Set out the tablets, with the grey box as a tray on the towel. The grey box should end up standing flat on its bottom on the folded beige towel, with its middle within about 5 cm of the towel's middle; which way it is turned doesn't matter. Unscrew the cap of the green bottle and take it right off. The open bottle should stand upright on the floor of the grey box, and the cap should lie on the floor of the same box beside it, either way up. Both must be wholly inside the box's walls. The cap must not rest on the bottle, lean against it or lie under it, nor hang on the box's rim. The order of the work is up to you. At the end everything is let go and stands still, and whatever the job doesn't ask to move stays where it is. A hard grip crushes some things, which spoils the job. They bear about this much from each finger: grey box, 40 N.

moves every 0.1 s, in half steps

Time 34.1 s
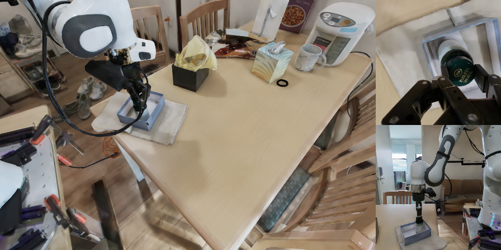C552 R457619369501600500419501559040e400469314

R489536494
R486540491498500506490
R482544490496500507490
R479544488498500509490
R479540488498458509490
R479538488498414509490
R479536488498378509490
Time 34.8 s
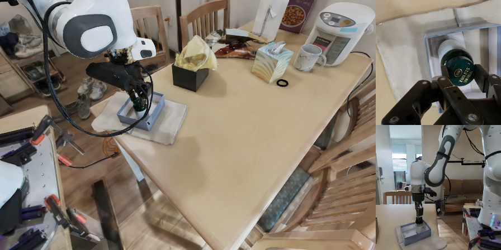C552 R457620369501600500408501538040e401469314

R480534486500362510490
R482534488500356510490
R482532488500352510490
R482532488500350510490
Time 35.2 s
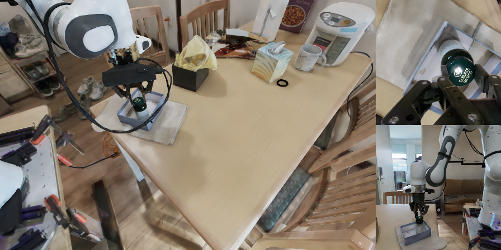C552 R457620369502600500405502467040e402469312

R482532488498350512490
R481530489498350512490
R481528489498350512490
R482528490500394513490
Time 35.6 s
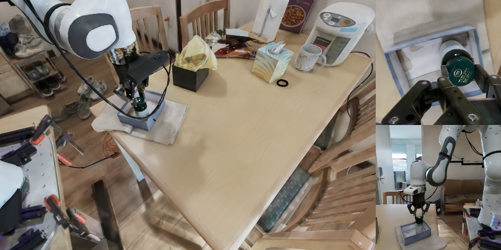C552 R457619369502600499452500412040e404469310

R481528489500438513490
R479530488498470512490
R476526488498482512490
R500500500500500500490
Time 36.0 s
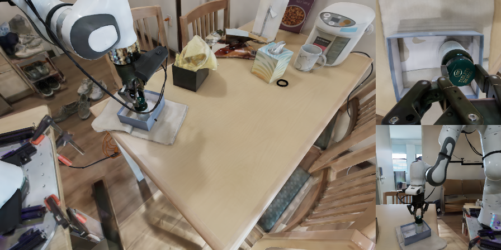C552 R457619369502600500467500406040e405470309

R500500500500500500490
R498498499
hold
R497500497
R497500497
R497500497
R497500497
R497500497
R497500497
R497500497
R497500497
R496490499499500504490
R494480498499500507490
